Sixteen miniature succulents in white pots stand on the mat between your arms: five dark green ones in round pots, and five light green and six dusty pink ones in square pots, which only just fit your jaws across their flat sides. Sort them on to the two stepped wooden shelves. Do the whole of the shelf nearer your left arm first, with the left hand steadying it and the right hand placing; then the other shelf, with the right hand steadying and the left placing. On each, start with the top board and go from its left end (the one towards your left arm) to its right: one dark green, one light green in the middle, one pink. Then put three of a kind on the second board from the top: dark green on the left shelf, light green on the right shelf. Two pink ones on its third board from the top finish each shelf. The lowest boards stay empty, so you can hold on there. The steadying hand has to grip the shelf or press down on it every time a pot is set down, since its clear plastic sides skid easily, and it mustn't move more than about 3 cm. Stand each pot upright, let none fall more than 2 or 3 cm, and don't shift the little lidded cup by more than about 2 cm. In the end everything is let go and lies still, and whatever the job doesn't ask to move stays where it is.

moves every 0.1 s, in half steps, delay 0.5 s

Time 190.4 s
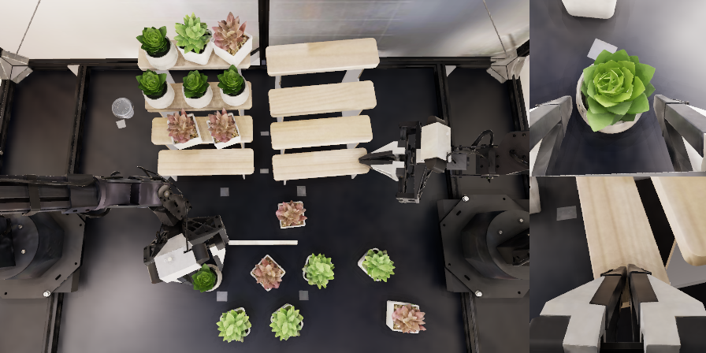C578 R546662297414549512514500599000 L468673239528570435408499460057

R504510496
R504510496
R504510496
R504508496 L500498500500500500472
R504508496 L502498500500500500472
R504510496 L502498500500500500478
R504510496 L500500500500500500478
R504510496 L500498500500500500478
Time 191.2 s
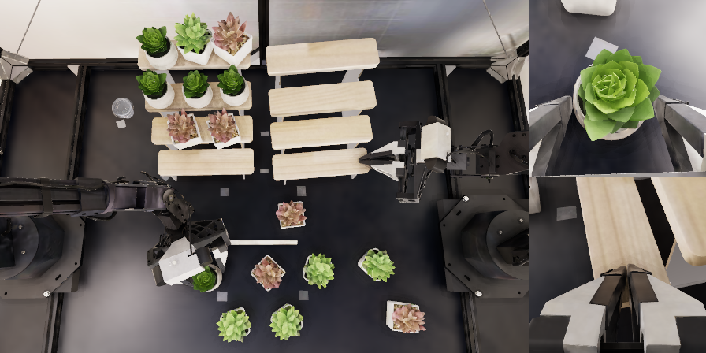C578 R546662297414549512514500599000 L468675239528570435408499460057

R504512496 L500476500
R504510496 L500454500
R504512496 L509422511500488498490
R504512496 L520402520502476496490
R504512496 L538392547502450496490
R504510496 L552392568504430496490
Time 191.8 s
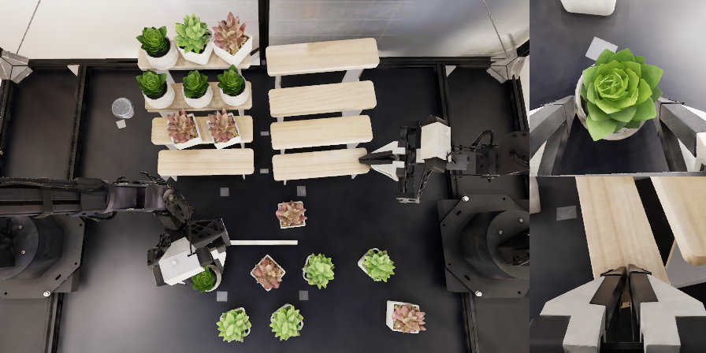C578 R546662297414549512514500599000 L468675239527571435408498460052

R504510496 L560400585504420498490
R504508496 L560406591504416498490
R504508496 L563404601504416496490
R504510496 L566402609505418493490
R504510496 L564406611507422491490
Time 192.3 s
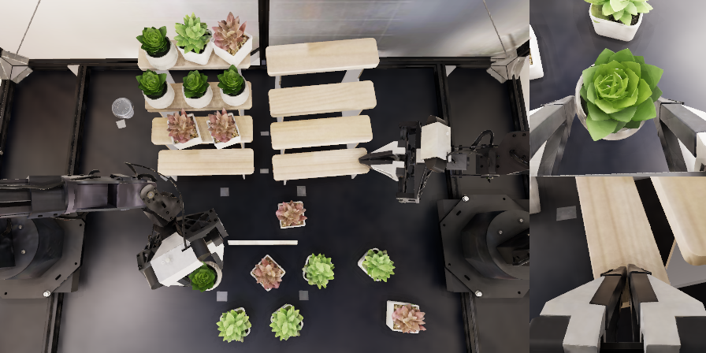C578 R546662297414549512514500599000 L472656245542571444422497437052

R504510496 L562412611509428491490
R504510496 L555422606509434491490
R504512496 L553430600509440493490
R504512496 L551438598509442493490
R504512496 L551444598512442495490
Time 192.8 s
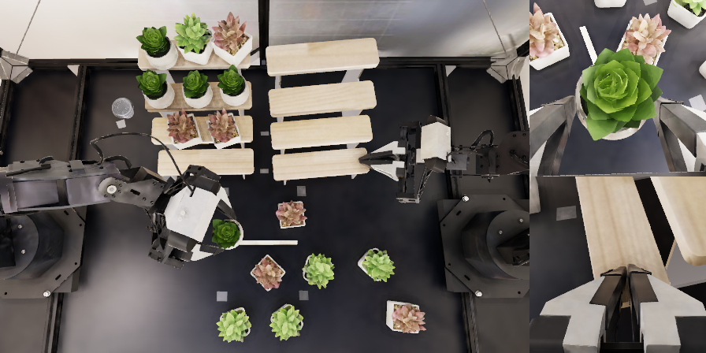C578 R546662297414549512514500599000 L483640265564574481477495403052

R504510496 L547448602512436495490
R504510496 L547452606512432497490
R504510496 L545456604512428497490
R504510496 L541460603510424497490
R504508496 L534462595510422497490
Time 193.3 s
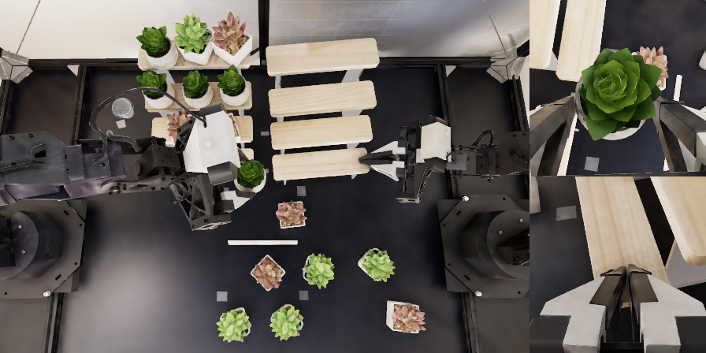C578 R546662297414549512514500599000 L492629286565574517529496404052

R504508496 L528466588510422499490
R504510496 L523470580508420499490
R504510496 L519472577508420497490
R504510496 L510474573508420497490
R504510496 L504476572508420497490
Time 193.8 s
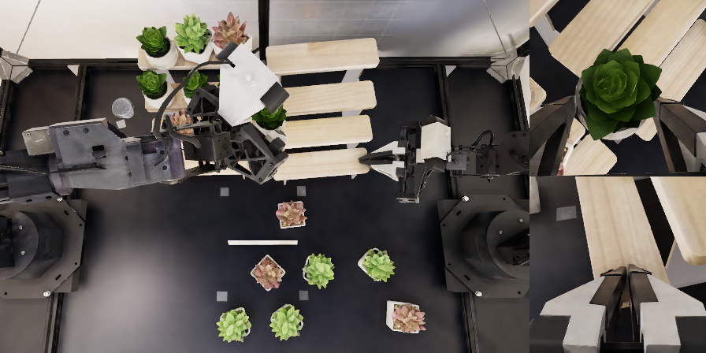C578 R546662297414549512514500599000 L499625307542575552578499437052

R504510496 L498480566508428497490
R504512496 L490482565508436497490
R504512496 L487478553510454495490
R504512496 L485476539508468495490
R504512496 L492472525507484493490
